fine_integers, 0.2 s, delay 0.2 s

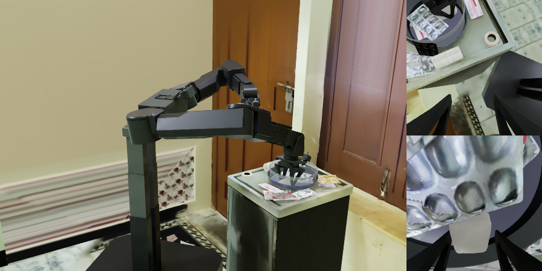R 622 -26 20, -5 -19 -98, 79 -60 7, 56. L 443 169 142, 23 -52 -82, -91 -41 1, 54. Base. Camera 790 -1680 804, -28 90 -34, 96 29 0
62218,-2580,2027,26835,13220,-1977,5603,44269,16894,14158,22881,-14748,7075,5390,0,0,0

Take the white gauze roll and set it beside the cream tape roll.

62218,-2580,2027,26845,13211,-1974,4972,44287,16903,14168,22887,-14732,7083,5310,0,0,3
